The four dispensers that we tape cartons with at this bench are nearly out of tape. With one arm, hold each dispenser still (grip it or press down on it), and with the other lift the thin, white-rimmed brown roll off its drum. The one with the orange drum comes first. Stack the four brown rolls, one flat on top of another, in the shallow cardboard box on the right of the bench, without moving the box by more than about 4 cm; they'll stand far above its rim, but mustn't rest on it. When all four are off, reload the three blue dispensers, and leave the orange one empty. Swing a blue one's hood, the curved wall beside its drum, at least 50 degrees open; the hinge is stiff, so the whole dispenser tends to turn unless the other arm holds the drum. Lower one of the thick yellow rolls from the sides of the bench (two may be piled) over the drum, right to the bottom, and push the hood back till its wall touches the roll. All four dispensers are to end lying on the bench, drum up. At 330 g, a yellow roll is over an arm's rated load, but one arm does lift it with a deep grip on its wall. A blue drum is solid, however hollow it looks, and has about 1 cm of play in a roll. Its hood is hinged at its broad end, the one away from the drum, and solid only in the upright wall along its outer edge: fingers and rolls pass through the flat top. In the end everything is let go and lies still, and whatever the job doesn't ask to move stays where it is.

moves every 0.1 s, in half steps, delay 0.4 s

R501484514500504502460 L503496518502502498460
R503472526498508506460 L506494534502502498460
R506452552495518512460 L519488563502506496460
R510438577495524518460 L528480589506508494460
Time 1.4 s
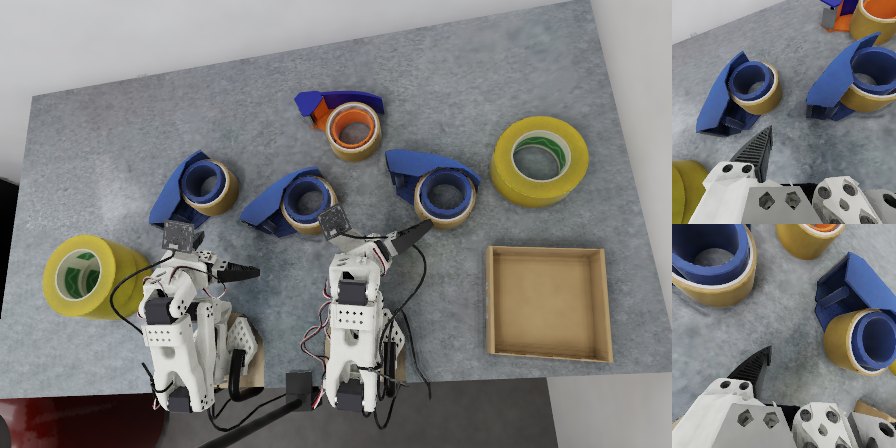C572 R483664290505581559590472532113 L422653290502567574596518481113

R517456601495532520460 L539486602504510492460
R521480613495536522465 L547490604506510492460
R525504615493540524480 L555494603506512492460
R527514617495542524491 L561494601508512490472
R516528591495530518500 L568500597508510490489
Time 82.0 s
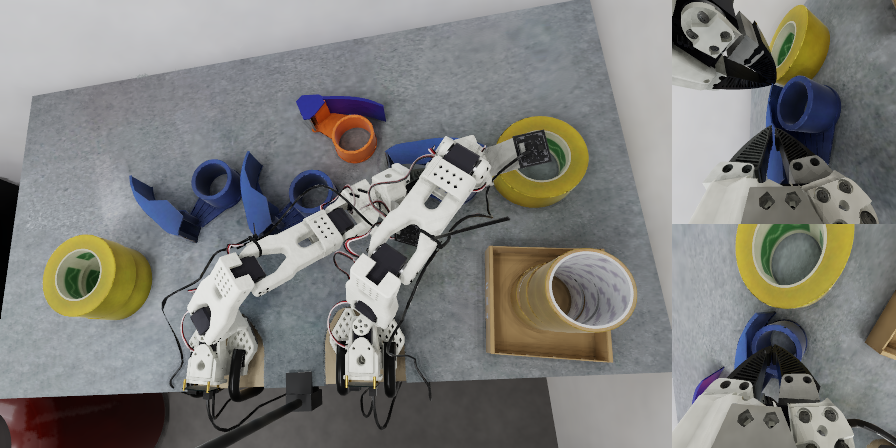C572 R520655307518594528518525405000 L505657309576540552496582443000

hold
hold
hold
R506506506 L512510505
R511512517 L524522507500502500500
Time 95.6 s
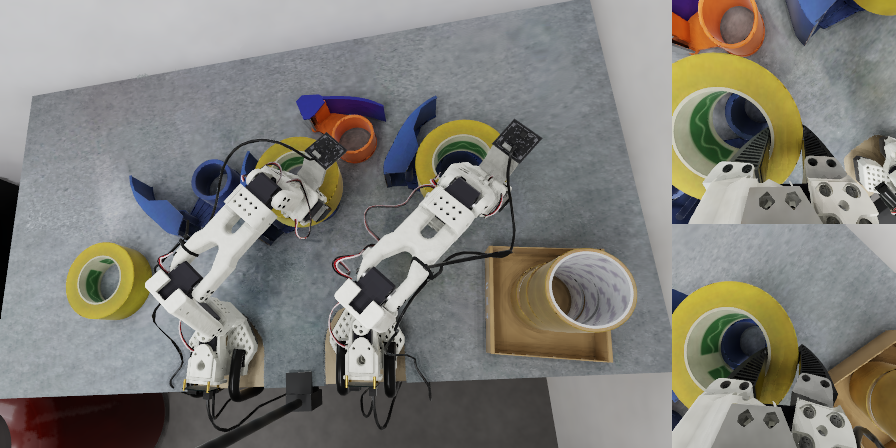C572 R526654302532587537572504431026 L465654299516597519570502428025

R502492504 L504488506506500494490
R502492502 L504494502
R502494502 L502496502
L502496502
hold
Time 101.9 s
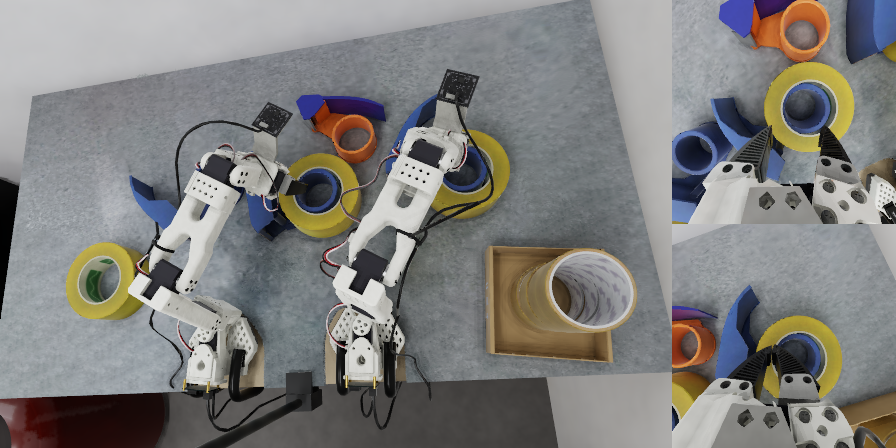C572 R511649320521585549594496466000 L449648311514595529588502452046

R374520506484436489500 L381526475488442497500
R374518494485436487500 L384524465488442495500
R375518482485436487500 L388524451488440493500
R375520474487436485500 L395528441488440493500
R376520460487436485500 L405536430490442492500
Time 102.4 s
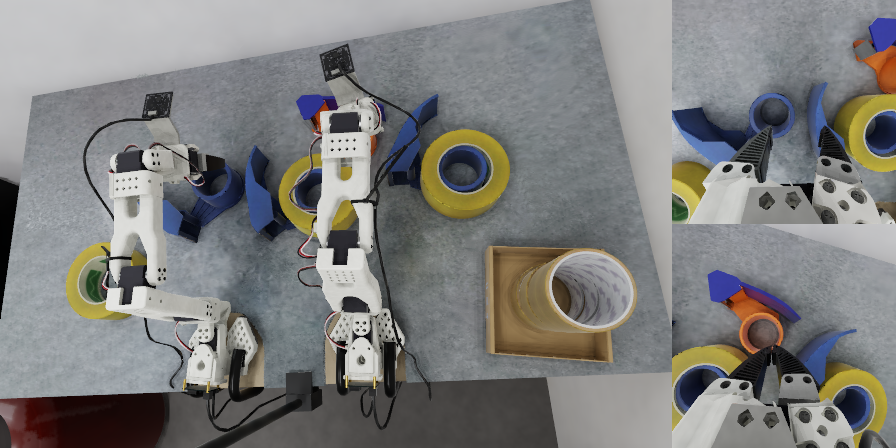C572 R480648331499587550596487524000 L416645315499593536600500504046

R380520450489436483500 L412544422490442492500
R393530443489440483500 L426552415490442490500
R405542440487446481500 L436554409492444490500
R438546451487462483500 L461546428492460490500
R466542464489476485500 L482540449493474488500
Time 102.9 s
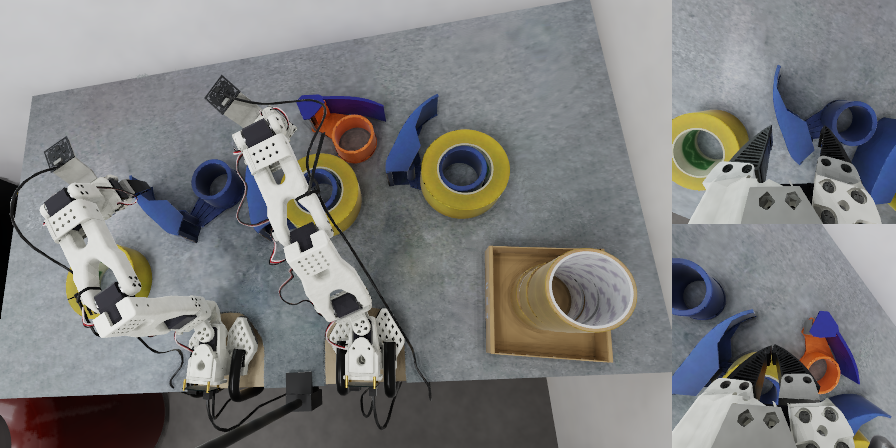C572 R446647327481589542565479573000 L386647303481593531583498556046

R489534479489488487500 L497532472492488490500
R501526488490496490500 L509526486492496490500
R506518490492498492500 L512522493492500490500
R506520490490498492500 L512524495492500490500
R506522490490498490500 L510524494493498488500
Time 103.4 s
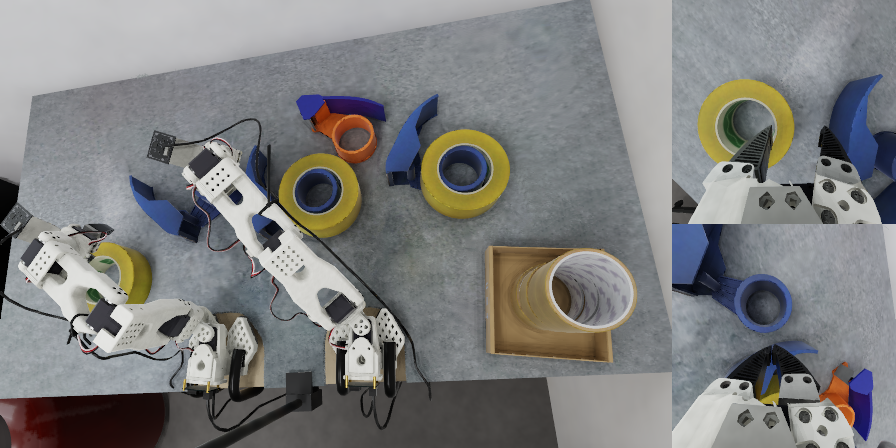C572 R427652318475591532534477591000 L372653287471593523557497582046

R508522490490498492500 L512524493493500488500
R504514492494498494500 L508516494496500494500
R502510494496498496500 L504512496496500494500
L502506500
hold
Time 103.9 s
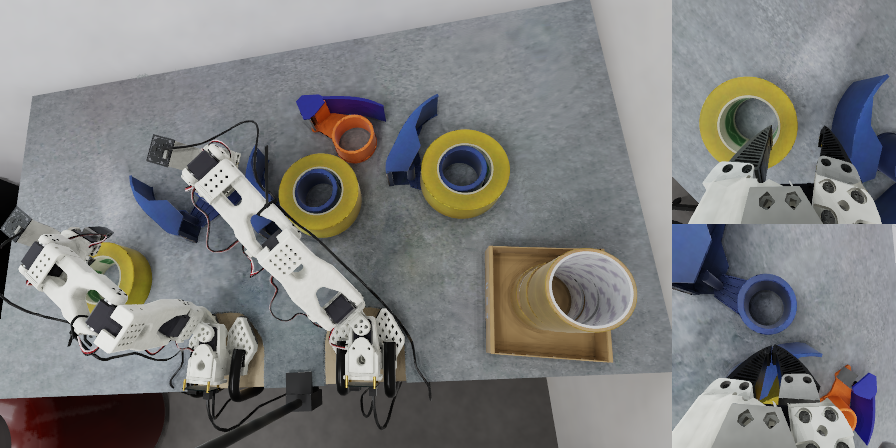C572 R426654317476592530532478592000 L372653286472593522556497583046

hold
hold
R500514502498502498500 L500514500
R500526504496502498500 L500526500500498500500
R504542506494504496500 L500542500
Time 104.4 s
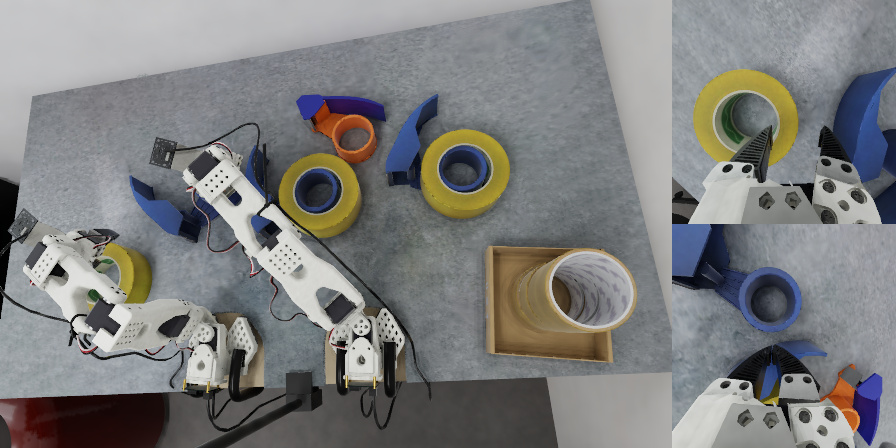C572 R427655316478593528531479593000 L373655285475595521556497583046

R507546512494506496500 L500554498
R529536513490512492500 L506550500
R543516516490518494500 L508540504500502498500
R555500525492522496500 L508522506
R561500525492524496500 L508508504500504498500
R559500519494524498500 L504502506
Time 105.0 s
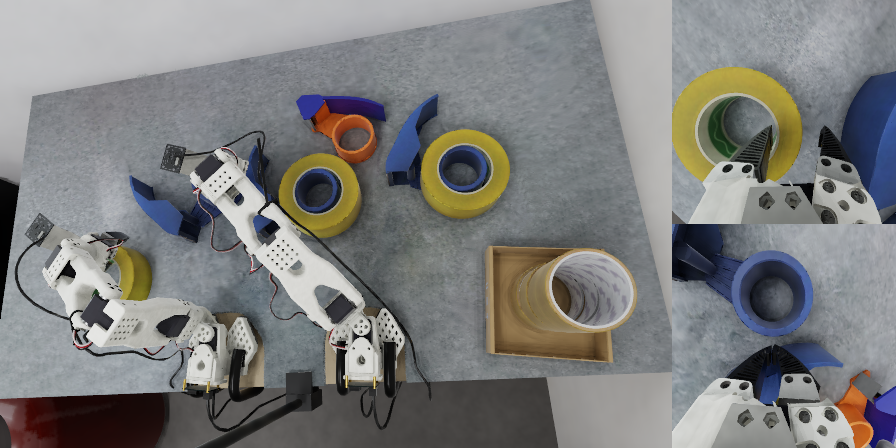C572 R428663316483596523531483594000 L372664286474594521555497583046

R554500510496520498500
R548504504496518498500
R540502502498516500500
R532504499498512500500
R526506497496510500500
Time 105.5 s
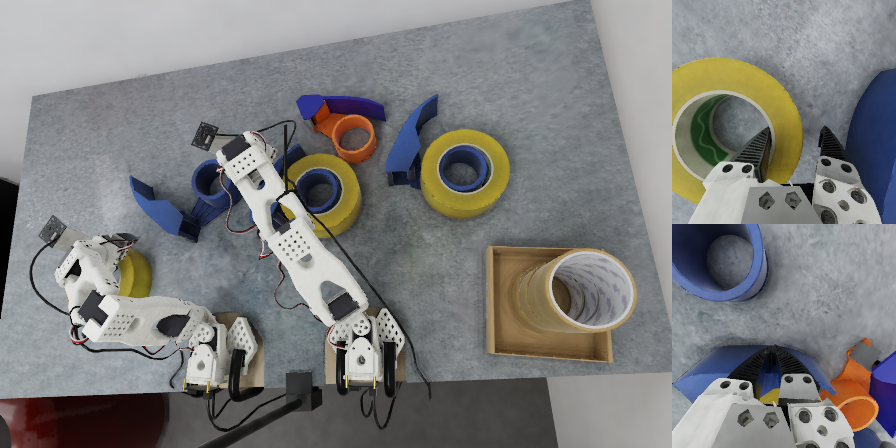C572 R440664321490598520546487588000 L373668287475594521556497583046

R518504497498506500500
R512504499
R510504500
R510504500
R508504500
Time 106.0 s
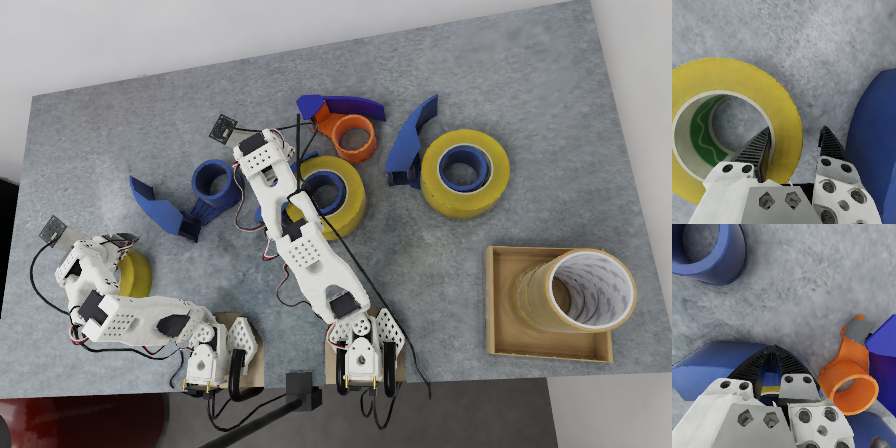C572 R446664321490597521552487584000 L373668287475594521556497583046

R508504500
R506502500
R504504500
hold
hold
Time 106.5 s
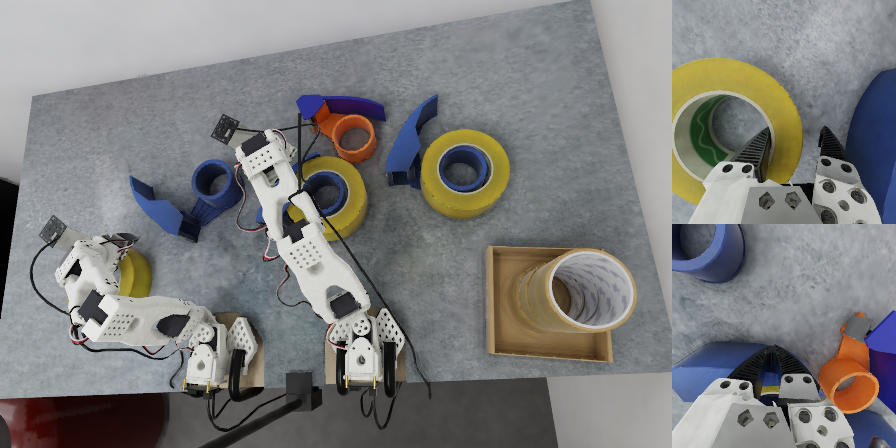C572 R447664321491597521553487584000 L373668287475594521556497583046

hold
R500494502 L500500500500500500460
R498486504 L500500498500500500460
R497464512504502502500 L500498500500500500466
R499444520510504504500 L500500500500500500476
R524442539520514509500 L500498500500500500476
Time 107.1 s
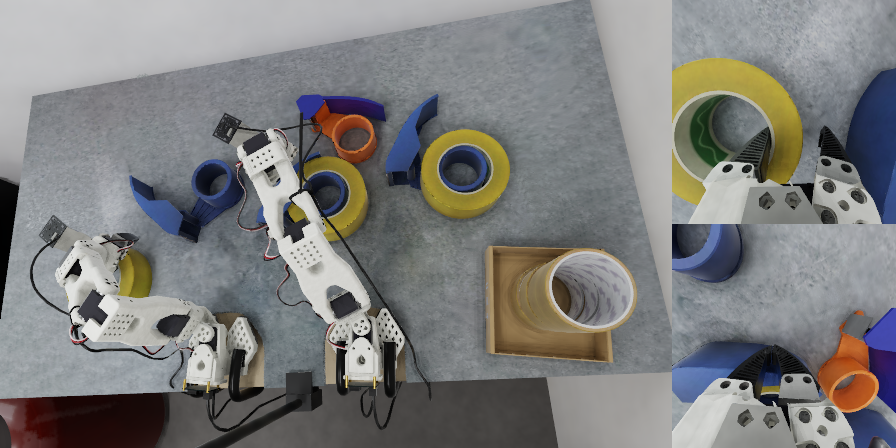C572 R447664321491597521553487584000 L373668287475594521556497583040

R554448553526526511500 L500496500500500500476
R584464556526536509500 L500484500
R598476557526540507500 L500472500
R608486549524540505500 L502452500500502500490
R608490543524538503500 L496432504502502504490
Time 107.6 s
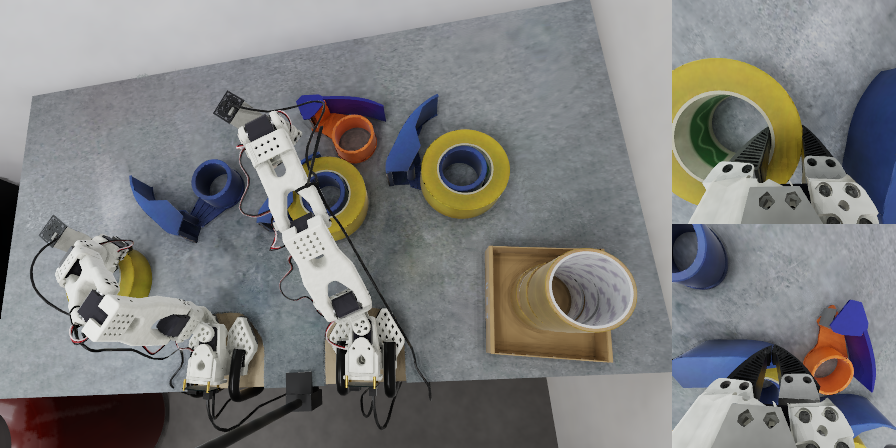C572 R453655327490596528561484577000 L373668287475594521556497583024

R609502531520538503500 L493414518506508508490
R605512523516536501500 L491398530511510515490
R575508513512524499500 L506402546511524515490
R548508508508516498500 L523412557509534514490
R520494509510506498500 L545430570509546512490
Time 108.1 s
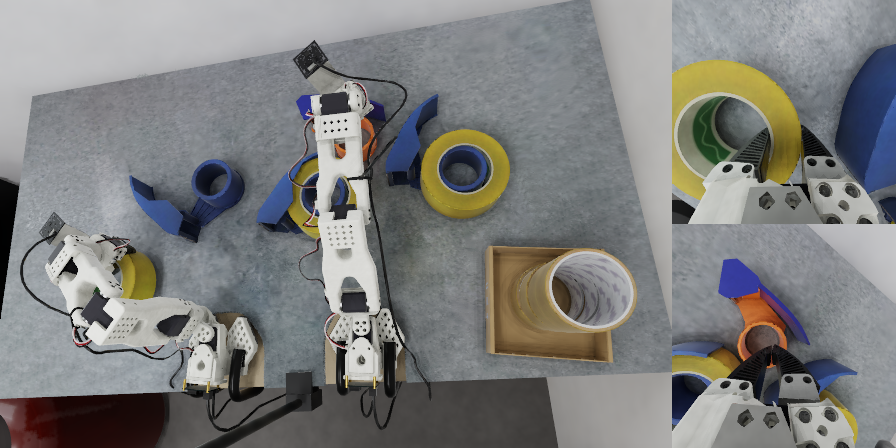C572 R481653338500589545586476546000 L377662286485598515558497581024

R504494506 L559446573508554510490
R494490508 L575464570508558510490
R494490506 L581474566512558511490
R494488506 L588488554510556508490
R494488506 L592492546510554506490
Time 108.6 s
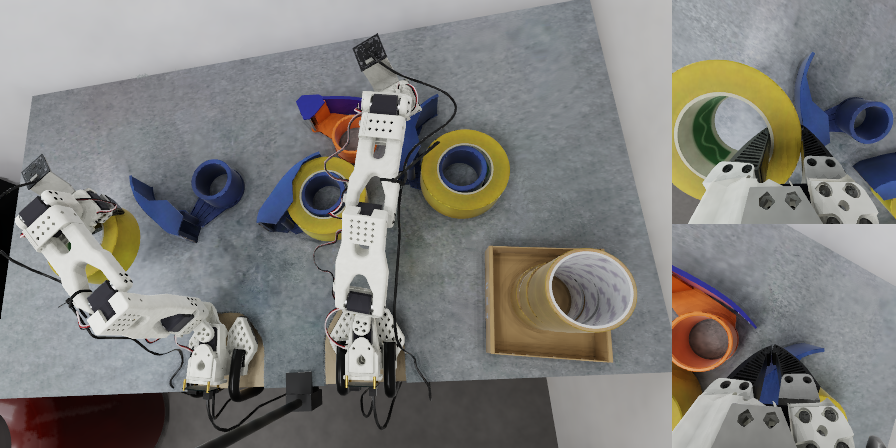C572 R497656340509587549593475528000 L385645299487597522581498559024

R496490506 L588506536510552506490
R498494504 L585522526510548504490
R500496502 L567518513510536502490
L552508502508526502490
L530494503512514501490
